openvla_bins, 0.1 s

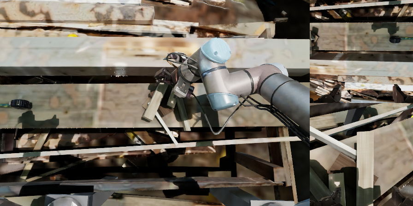R 44 -54 799, -42 30 86, -83 -51 -23, 88. L -392 -30 396, 3 -27 96, -100 0 3, 88. Camera 1548, -1 -23 -97

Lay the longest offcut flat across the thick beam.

126 129 132 128 128 128 175 128 128 128 128 128 128 255
